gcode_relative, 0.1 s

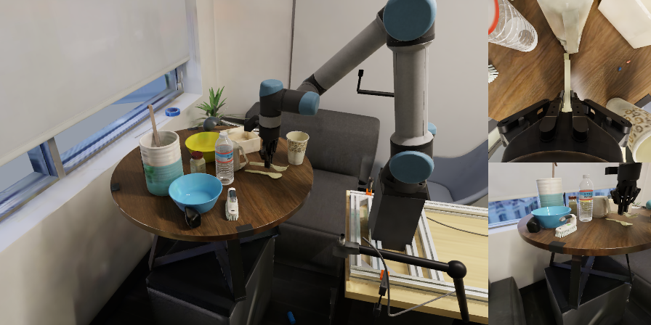R 478 42 61, 0 0 -100, -23 -97 0, 12. Camera 313 1155 733, 19 -84 -51, -97 -22 0

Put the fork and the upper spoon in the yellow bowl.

G91 G1 X-0.2 Y-0.1 Z4.4 A0.0 B0.0 C0.0 S0.1
